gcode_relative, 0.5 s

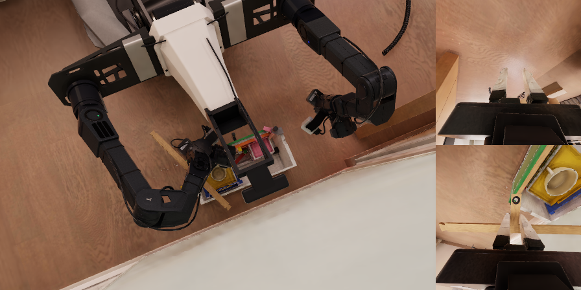R 170 -137 244, -4 -23 -97, 92 37 -13, 17. L 167 326 221, -28 2 -96, -83 -50 23, 26. Camera 328 -115 1494, -13 6 -99, 42 91 0

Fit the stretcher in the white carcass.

T1 G91 G1 X10.0 Y34.2 Z-2.8 A6.7 B3.3 C19.0 S2.9
T2 G91 G1 X0.0 Y0.0 Z0.0 A0.0 B0.0 C0.0 S26.0
